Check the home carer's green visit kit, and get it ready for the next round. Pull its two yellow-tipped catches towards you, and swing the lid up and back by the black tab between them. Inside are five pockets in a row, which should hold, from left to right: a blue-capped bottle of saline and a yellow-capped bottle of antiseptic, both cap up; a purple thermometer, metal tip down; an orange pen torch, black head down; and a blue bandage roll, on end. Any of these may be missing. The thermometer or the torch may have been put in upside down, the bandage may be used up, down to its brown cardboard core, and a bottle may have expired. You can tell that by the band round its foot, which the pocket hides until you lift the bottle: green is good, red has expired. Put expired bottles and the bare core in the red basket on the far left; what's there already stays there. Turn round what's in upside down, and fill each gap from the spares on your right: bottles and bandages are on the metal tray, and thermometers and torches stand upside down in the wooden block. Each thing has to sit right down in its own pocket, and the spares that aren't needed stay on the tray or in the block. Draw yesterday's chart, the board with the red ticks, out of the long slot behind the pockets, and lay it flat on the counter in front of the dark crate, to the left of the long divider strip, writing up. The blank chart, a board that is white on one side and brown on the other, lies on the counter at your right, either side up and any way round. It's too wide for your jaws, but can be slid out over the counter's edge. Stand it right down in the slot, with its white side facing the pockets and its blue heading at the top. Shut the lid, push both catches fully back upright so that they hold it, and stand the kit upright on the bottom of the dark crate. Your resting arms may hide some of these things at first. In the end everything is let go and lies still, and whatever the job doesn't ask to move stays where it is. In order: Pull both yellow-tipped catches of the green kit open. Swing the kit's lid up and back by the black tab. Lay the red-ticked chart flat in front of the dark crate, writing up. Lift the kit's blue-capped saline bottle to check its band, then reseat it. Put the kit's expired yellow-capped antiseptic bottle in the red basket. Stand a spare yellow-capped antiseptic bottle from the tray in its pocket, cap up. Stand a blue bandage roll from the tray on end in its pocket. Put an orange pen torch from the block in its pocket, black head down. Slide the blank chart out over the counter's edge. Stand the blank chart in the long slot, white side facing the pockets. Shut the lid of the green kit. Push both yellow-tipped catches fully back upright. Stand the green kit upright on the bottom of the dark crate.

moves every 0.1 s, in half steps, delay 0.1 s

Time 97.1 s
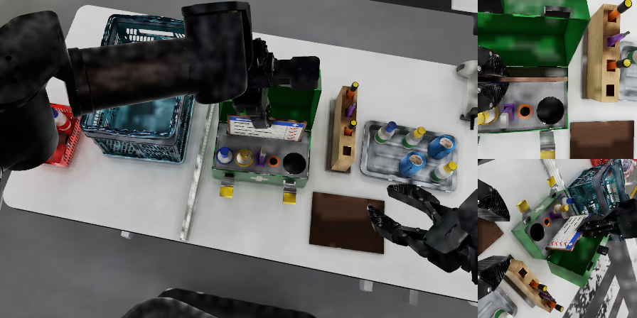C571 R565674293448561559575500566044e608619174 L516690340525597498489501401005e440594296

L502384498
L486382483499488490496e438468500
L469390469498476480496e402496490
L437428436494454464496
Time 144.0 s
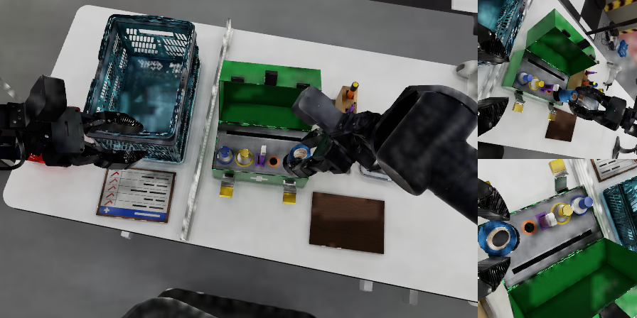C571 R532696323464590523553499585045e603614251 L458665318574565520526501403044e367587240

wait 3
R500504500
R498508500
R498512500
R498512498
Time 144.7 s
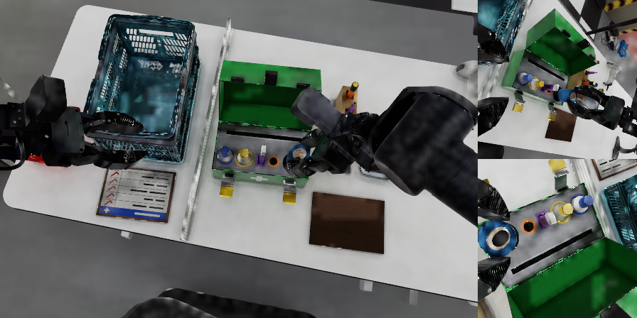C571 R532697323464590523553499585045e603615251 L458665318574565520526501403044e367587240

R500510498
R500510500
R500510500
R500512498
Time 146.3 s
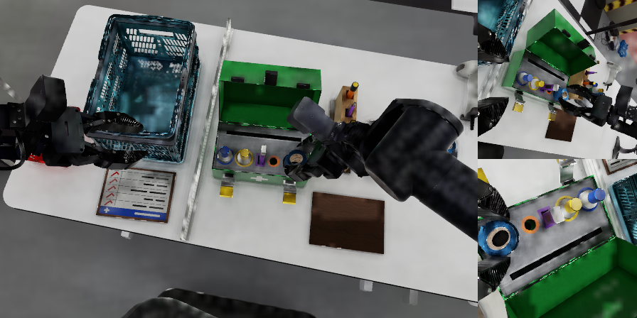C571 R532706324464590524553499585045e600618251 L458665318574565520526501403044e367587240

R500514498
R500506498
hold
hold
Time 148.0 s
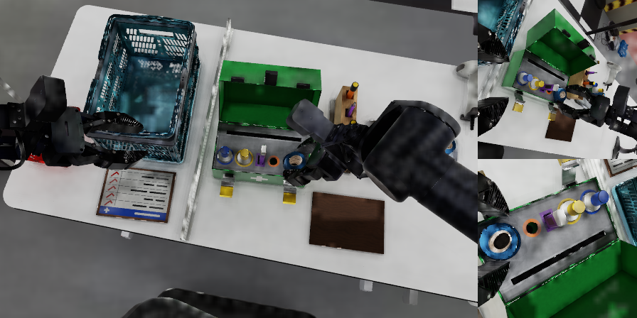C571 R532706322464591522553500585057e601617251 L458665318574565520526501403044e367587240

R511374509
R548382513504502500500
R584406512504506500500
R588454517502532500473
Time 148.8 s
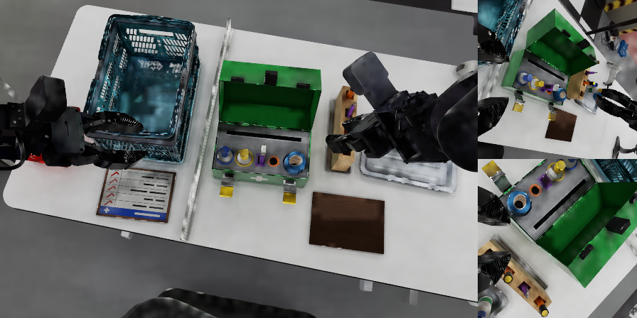C571 R552681330478591536581497558032e605616246 L458665318574565520526501403044e367587240

R540514534499576506500
R542516534499578506500
R546518534496582504500e467532491
R534518521496564504500e493510493
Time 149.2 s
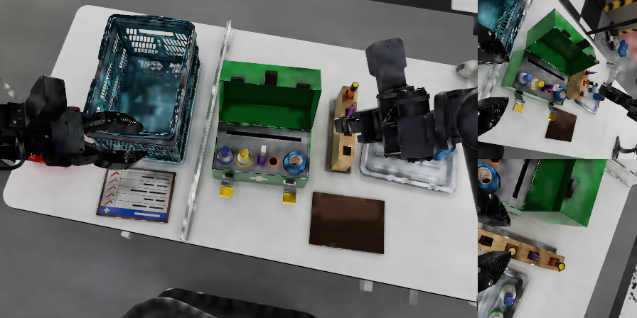C571 R559682338496590544599498511031e592630245 L458665318574565520526501403044e367587240

R525518510496538500500
R511508505498518502500
R498504500
hold
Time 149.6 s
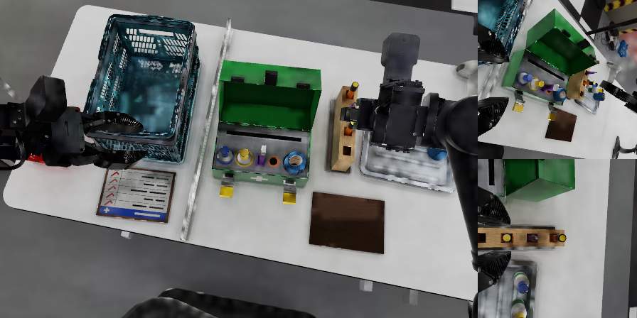C571 R563684340507590542599499486031e590632245 L458665318574565520526501403044e367587240

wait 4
R500510504
R501518506
R501536510
R500552516
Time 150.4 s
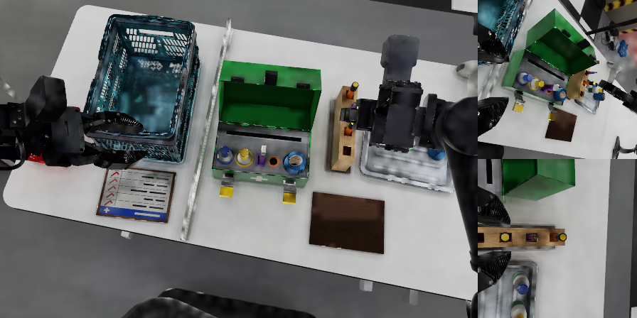C571 R564687341506590542599500485031e590633245 L458665318574565520526501403044e367587240

R499560510
R498558502
R500546498
R500534496
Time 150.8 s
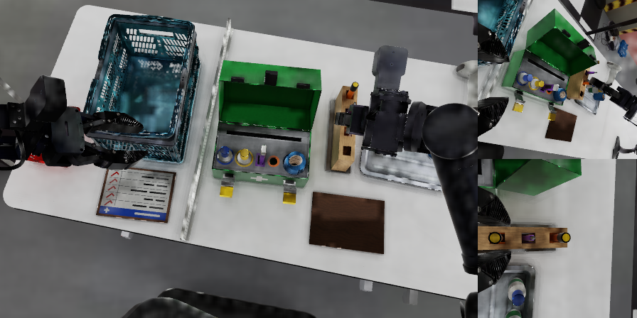C571 R564698343506590543599500485031e589633245 L458665318574565520526501403044e367587240

R500516498500498498469
R498506498500498500469
R498500500500500500479
R500500500500500500486
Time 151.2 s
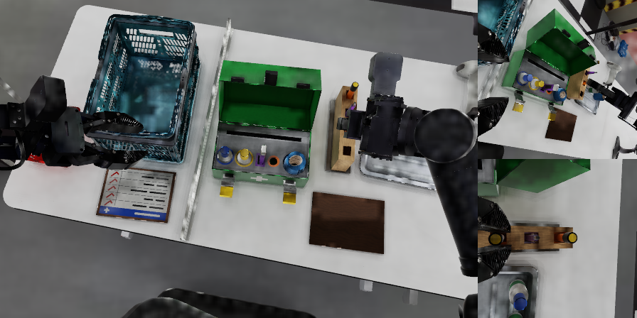C571 R564701343507590542599499486015e588634244 L458665318574565520526501403044e367587240

R500500500500500500486
R498500500500500500486
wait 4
R500492502
R500482502
R501464506
R501448508
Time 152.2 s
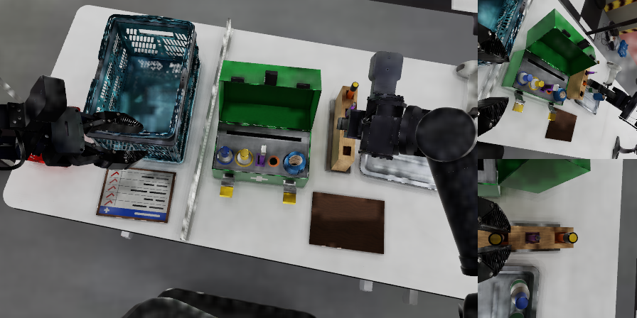C571 R563700342507591541599499485015e588633245 L458665317574565520526501403044e367587240

R501438510
R501436508
R501434506
R501434506
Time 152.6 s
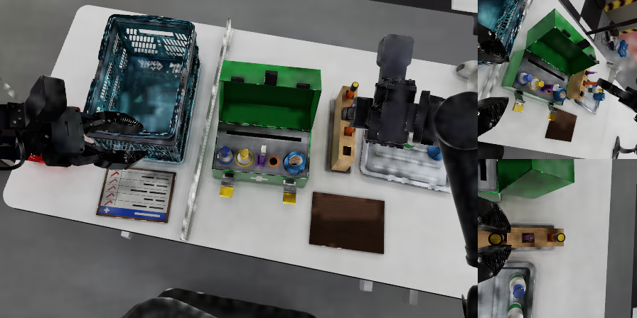C571 R564688343507591541599499485015e589631247 L458665317574565520526501403044e367588240

R500406500 L516486496501504488500
R497378494 L530472495502510478500
R488384463504498504490e577446488 L551452489502518458500
R483408427505498506490e622424456 L575430489502524440500
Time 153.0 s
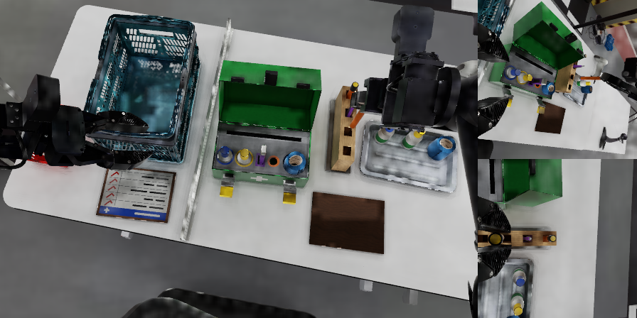C571 R562669340505591541599501485015e592628248 L463660316582554515519498402044e369593239

R478442420506498521490 L582424492503526433500
R452456436509498545490 L582420494503526433500
R449466451510502559490e551494409 L582422494504526435500
R448468459510502565490e545496403 L582424492504526435500
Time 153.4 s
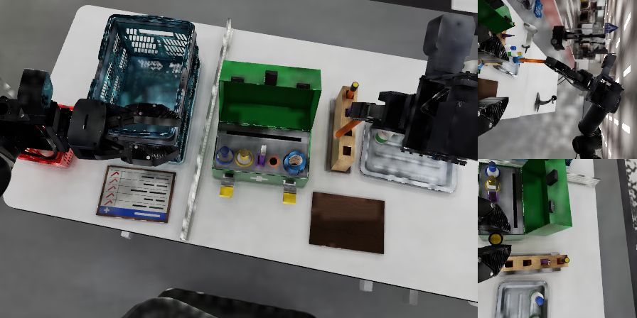C571 R553655327482587546595527487015e609621235 L480644312599510496497496400044e380621238

R451470457508502565490 L560442496501518452500
R449472457509504567490 L540464498501512468500
R449474457509504567490 L516482500500506484500
R449474457509502567490 L506496501
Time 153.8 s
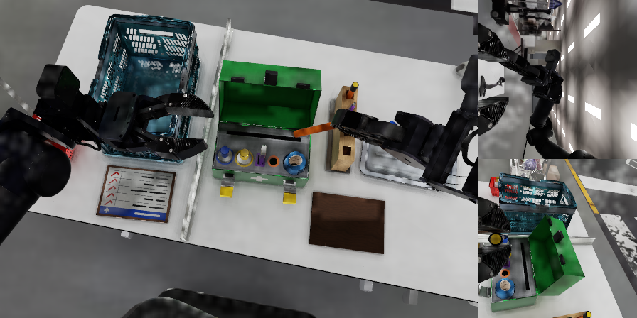C571 R541647320443563553570571490015e613624216 L492633310596479484483500401044e395635243

R448472459509502569490
R448474459509502569490
R448476459509502567490
R450476461507502568490
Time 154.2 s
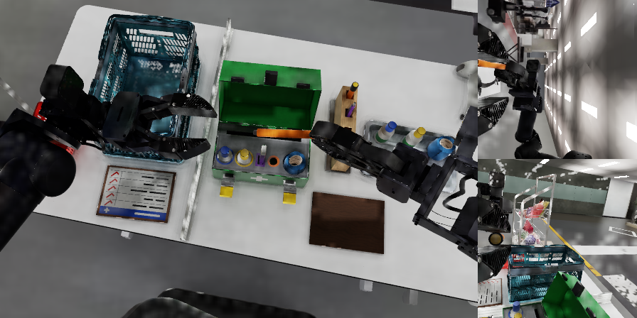C571 R529639312421522557525597497015e604633200 L492633310596477483483500401044e396636243

R463482470505502550490
R474492480503502532490
R487494491502500516490
R496502496
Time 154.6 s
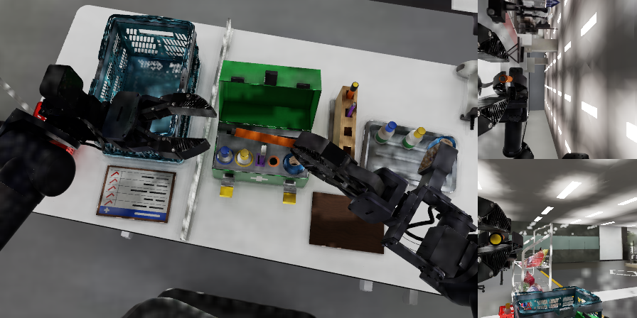C571 R522635306419494558493600501015e593641193 L492633310596477483483500401044e396636243

hold
hold
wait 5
L514494499503500508500
L528488497504500518500
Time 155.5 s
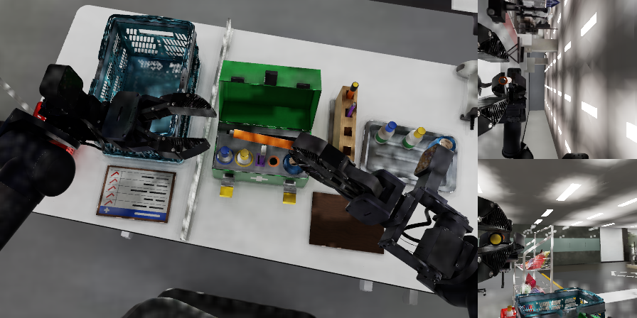C571 R522636306419493558492600501015e593641192 L492633311596479484483500401044e396636244

L547488489504502516500
L559494484503504512500
L551502483501504506500
L537502488
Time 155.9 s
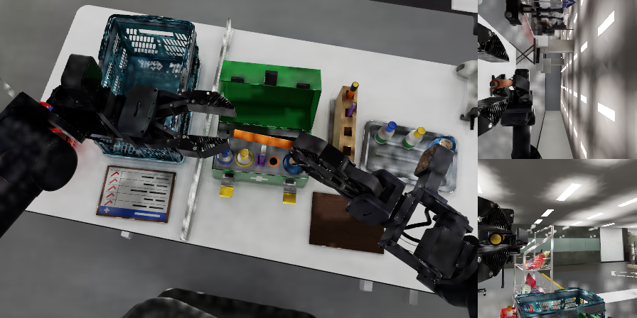C571 R522636306419493558492600501015e593641192 L501631310598489483483500401044e395634246

L519506492500502500460
L508502495500502500460
L504502498500500500466
L502502498500500500485
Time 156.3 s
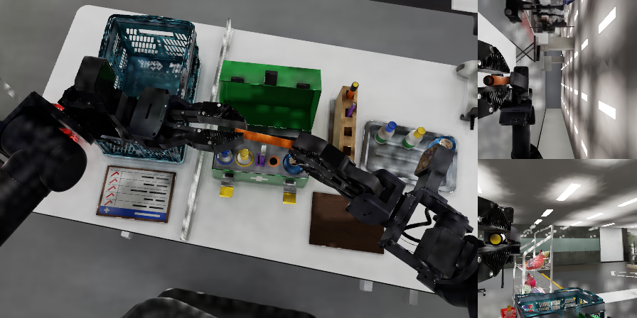C571 R522636306419493558492600501015e593641192 L504631309598489482482500402014e396635247

L502502500500500500488
L502502500500500500488
L502502500500500500488
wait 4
R498498498500500500521
R498498498500500500521
R500498498500500500518
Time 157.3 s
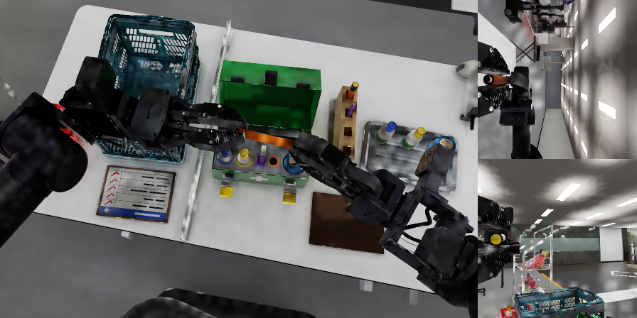C571 R522635306419493558492600501022e593641192 L504632309598489482482500402012e396635247

R502502502500502500508
hold
hold
hold
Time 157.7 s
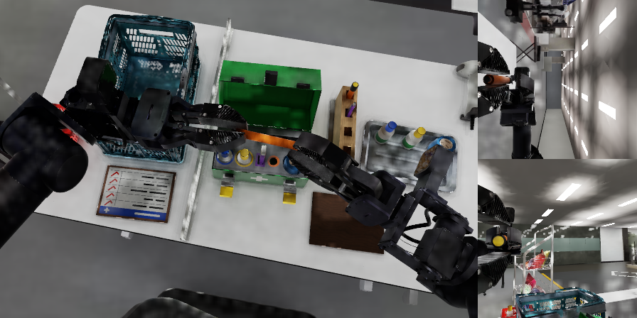C571 R521636306419493558492600501035e593641192 L505632309598489482482500402012e397635247

hold
R524502484
R551506465
R572524457506496483510
R582538456513494469510
R576550476525492451508 L507510505503498514490
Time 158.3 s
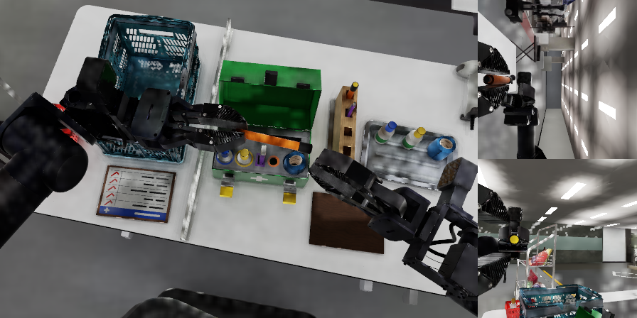C571 R531638299417496556499600505039e598636187 L504632309598489482482500402012e396634248

R561558490532490439500 L513522511505498528490
R556554496536488434500 L524538520509498551490
R552550495536486434500 L535554525511498569490
R550550493536486434500 L537550527515500575490
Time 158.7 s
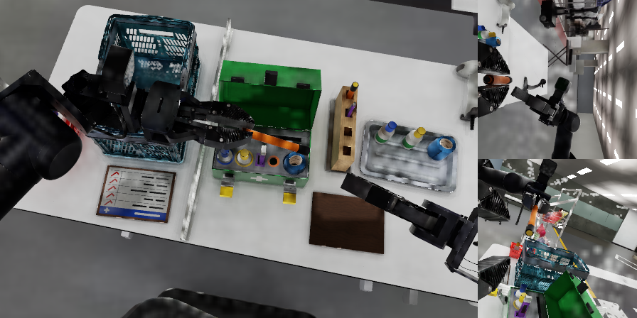C571 R544651296417521551540587529044e604631187 L508640312597518485485498401012e395629254

R547552491536486434500 L539550528515500575490
R543556490534486434500 L541548528513500573490
R543558488534484434500 L541550526513500575490
R543558486534484436500 L539550528513500575490
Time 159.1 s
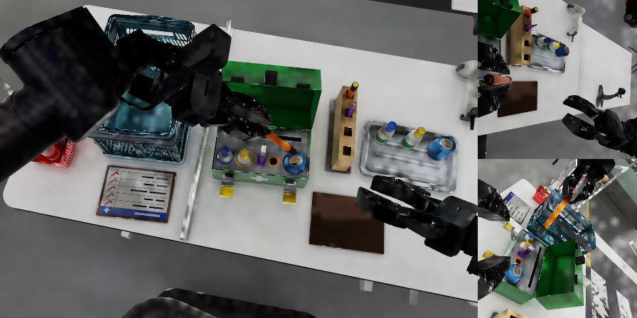C571 R556663296429547553571547553044e609624182 L514653319573568490488498401012e405618275

R541558484532484437500 L537554528513500573490
R528546483522488454500 L524572524512500557490
R517534486515492468500 L512586519508500539490
R507520493506496483500 L497598512502498522490
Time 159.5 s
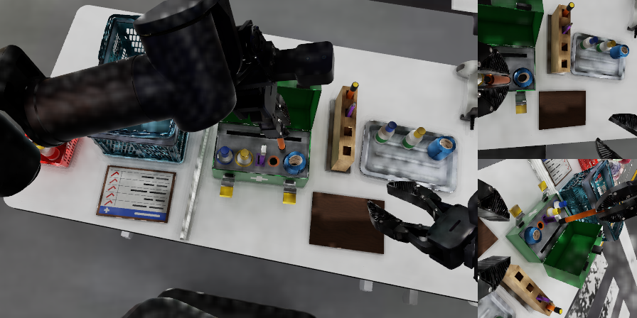C571 R564672294446560559576504565044e611616176 L521665324536593497488501401012e429607292

R497508492 L496596504501498508490
L494572499
L495550494
L502520500
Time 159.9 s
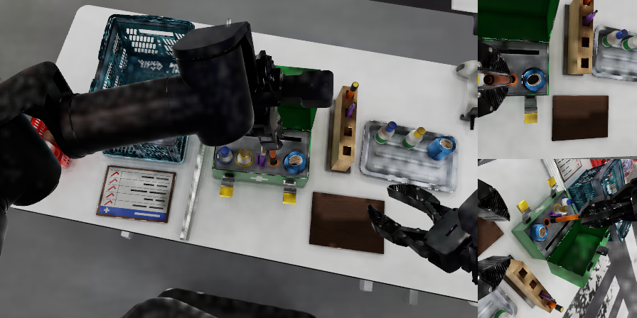C571 R565674293448561559575500566044e612615175 L521681325530595498489501401012e434611291

L500510500
hold
hold
hold
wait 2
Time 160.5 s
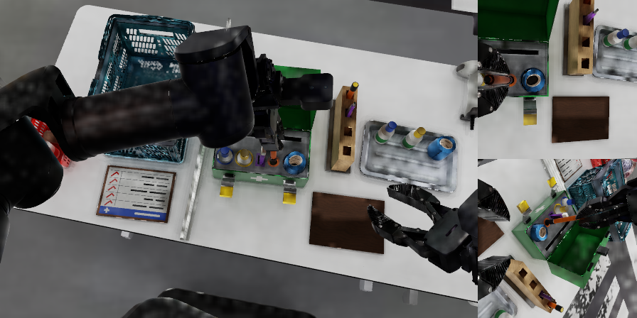C571 R565674293448561559575500566044e612614175 L521682325530595498489501401012e434612290

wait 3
L502502500
L506506499498500504490
L508508499499500506490
L508506501499500508490
L504506504
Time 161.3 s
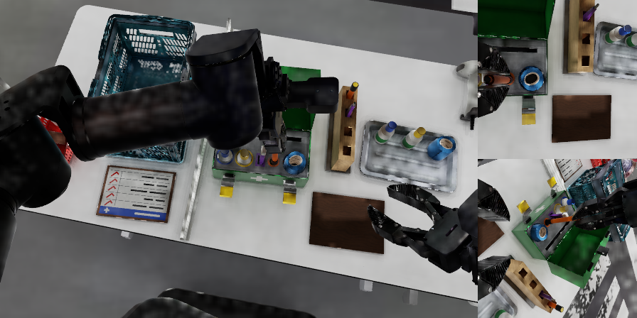C571 R565674293448561559575500566044e612614175 L522684324527596497489500401013e437612290

L502506504
L498506502
L498506500
L498506500
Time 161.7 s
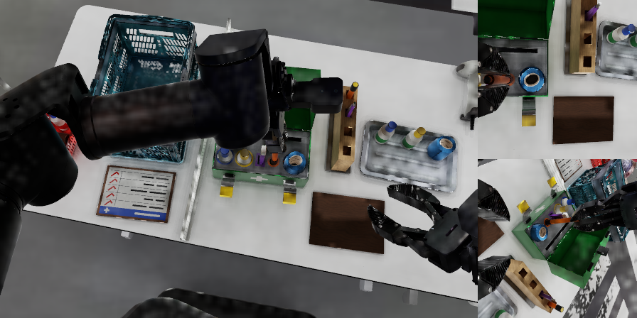C571 R565674293448561559575500566044e612614175 L523685325526597497489500401013e439611291

L498506500
L500506500
L500506500
L500506498
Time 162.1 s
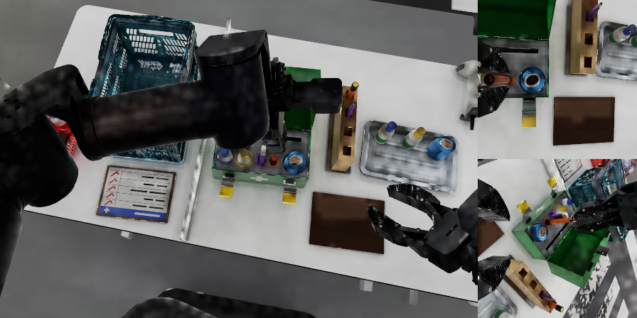C571 R565674293448561559575500566044e612614175 L523686325526597497489500401013e439611291

L500504498e496492504
L500506500e496492504
L500504500
L500506500
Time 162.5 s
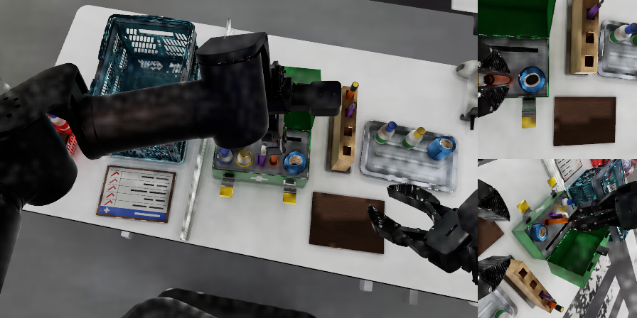C571 R565674293448561559575500566044e612614175 L523687325526597497489500401013e439611291

L498508500
L500512498
L500516498
L500512500
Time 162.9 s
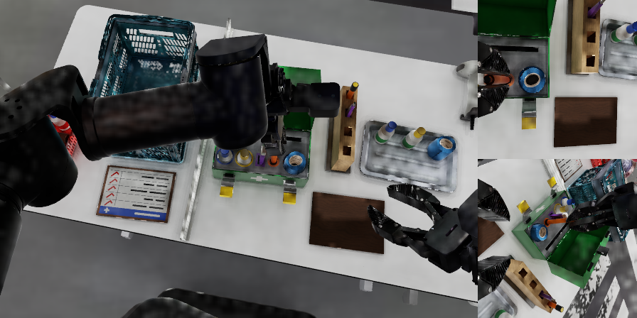C571 R565674293448561559575500566044e612614175 L523689325526597497489500401013e439612291

L500512500
L500514500
L498512500
L500512500
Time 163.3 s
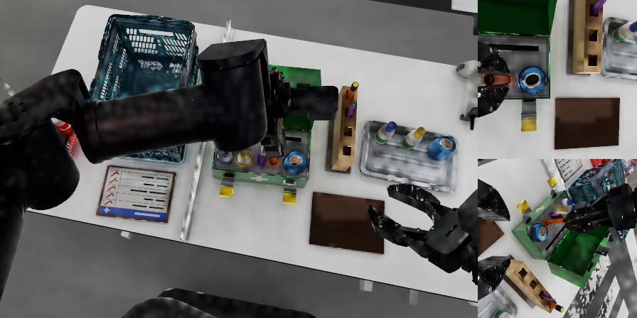C571 R565674293448561559575500566044e612614175 L523692325526597497489499401013e439613290

L500514500
L500512498
L500512500
L500514500
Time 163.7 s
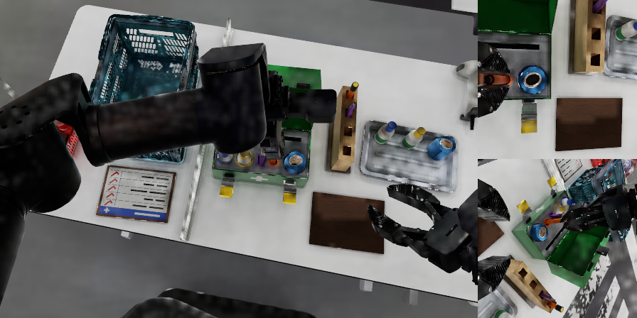C571 R565674293448561559575500566044e612614175 L523694325526597497489500401013e440614289

L500512500
L500512500
L500514500
L500512500
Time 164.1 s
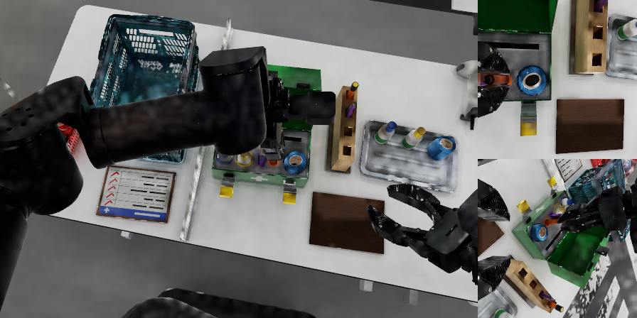C571 R565674293448561559575500566044e612614175 L523697325526597497489500401013e440615289

L500512500e498496502
L500512500
L498510500
L500510502
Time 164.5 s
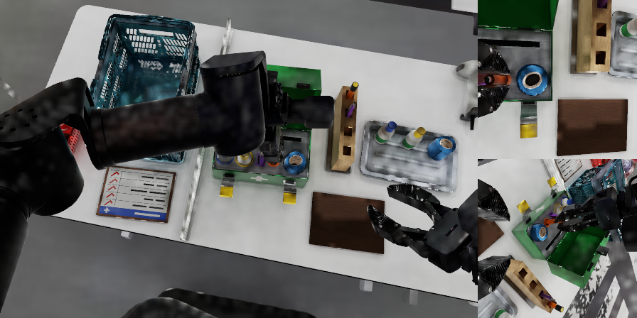C571 R565674293448561559575500566044e612614175 L523699325526597497489500401013e441615289

L500514500
L500512500
L500506500
L498504498
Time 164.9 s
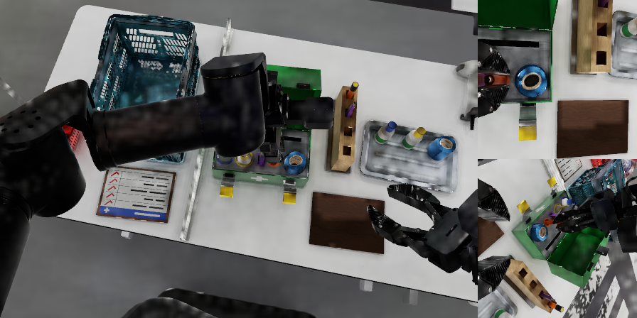C571 R565674293448561559575500566044e612614175 L523701325526597497489500401013e441616289

L496504498
L498504498
L498504498
L498504498
L496504498
L496504500
L498504498500500500514
L498504498500500500511
L496504498500500500508
hold
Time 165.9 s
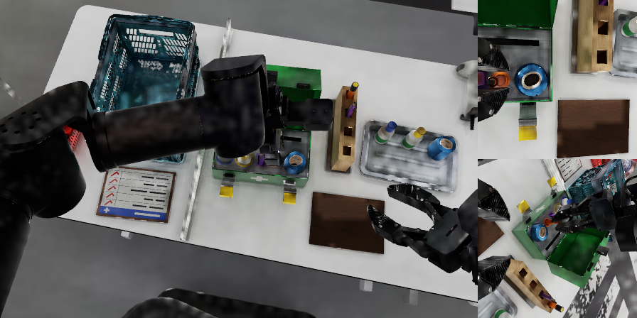C571 R565674293448561559575500566044e612614175 L523702325526597497489500401021e441616288

hold
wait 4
L498474500
L494448501
L474414503501496494500
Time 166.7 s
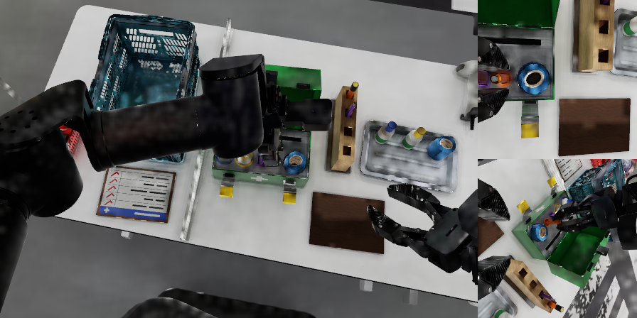C571 R565674293448561559575500566044e612614175 L522699324525597497489499401021e438615288

L454398501503494488500
R500510498494510499525 L415416496504488476523
R498518496488520497525 L390440487505482467523
R491532491477538494519 L371456479503478466517
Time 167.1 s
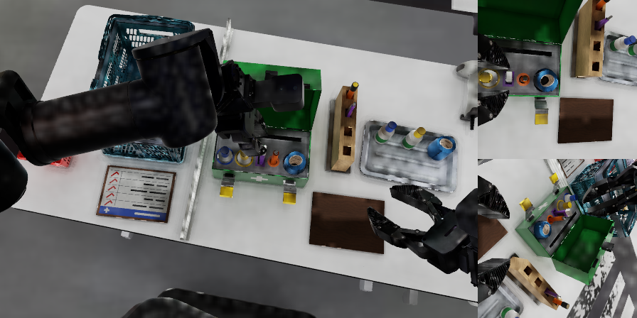C571 R565676293452564560579501562056e610617175 L508682325537593501496503400033e418612285

R489544487469552491508 L379454474500482464507
R481546486467554491500 L375454480503480466500
R480542496469556491500 L372456485505478467500
R478538500469556493500 L372456485503480468500
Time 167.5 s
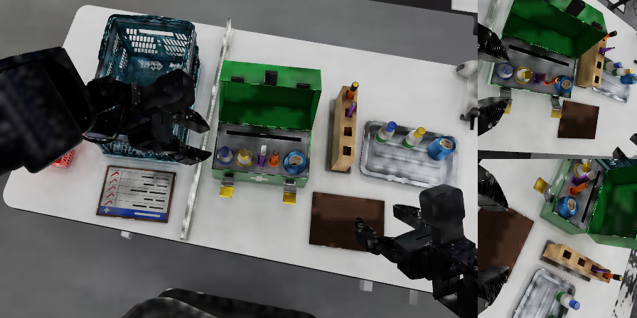C571 R566688288482582555597504526069e599632181 L483673320559580510512503401044e385609262

R476536504469556495500 L370460485503480468500
R499544494469554491500e448538563 L399474490502484478500
R493544487467550493500e469524551 L425490489499488488500
R491532487474536497500e481514536 L467496493499494494500
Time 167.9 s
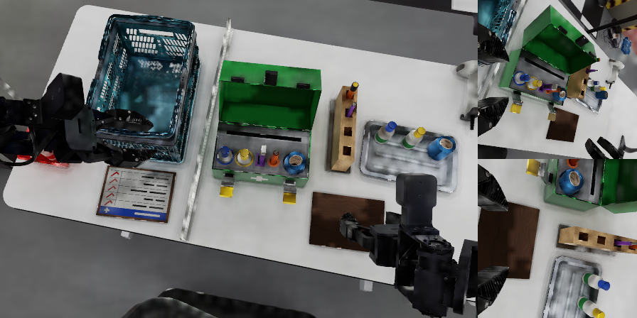C571 R564693289499588547600501498070e583646192 L461664318573566520524502403044e368587243

R493524487482520498500e490508521 L485506495
R490512497494502501500
hold
hold
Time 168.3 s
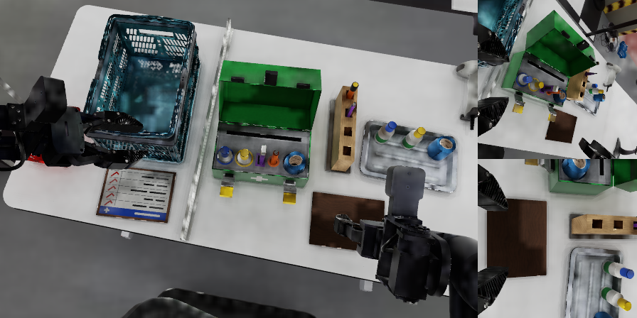C571 R563696287506592538599499487070e581648196 L458664318573565521526502403044e367583242

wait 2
R502514518
R506528536
R509552571e529494553
R512570597e540486576
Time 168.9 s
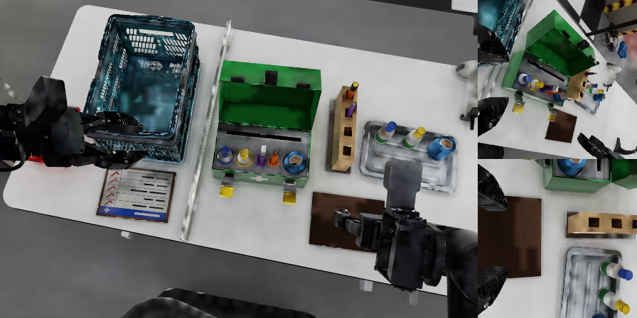C571 R564701293506593538599499487070e581648201 L458664317573565521526502404044e367583242

R518580605
R514582603
R508580563
R503580526
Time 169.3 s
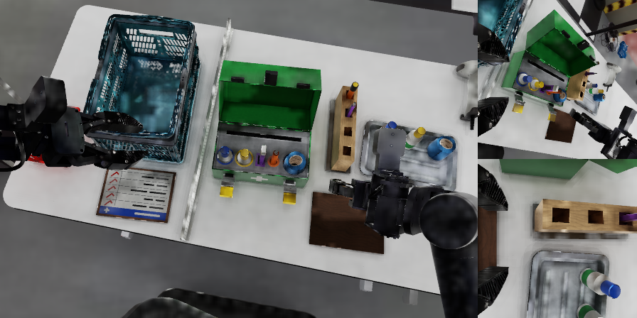C571 R567717313506592538599500486070e585646216 L458664317573565521526501404044e367583242

R498558502
R500532498
R500510502
hold
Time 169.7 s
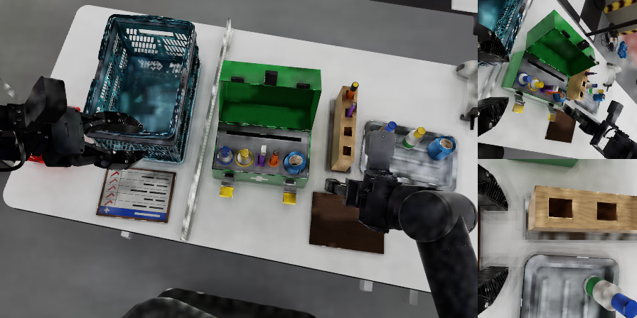C571 R567727314506593537599499487070e585646219 L458664317573565521526501404044e367583242

hold
hold
R500502496
R499506490
R498506484
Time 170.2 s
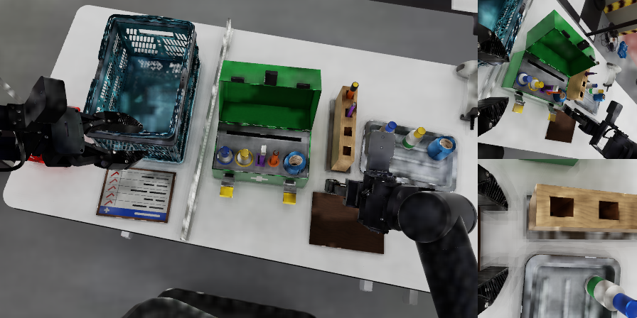C571 R567727314506593537599499487070e585646218 L458664317573565521526501404044e367583242

R496504484
R496502482
R498500480
R500500478
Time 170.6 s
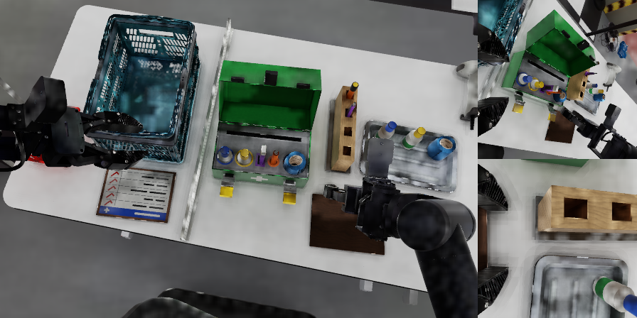C571 R566728311506593538599499487070e586646215 L458664317573565521526501404044e367583242

R498500480
R498500480
R498500478
R498502478
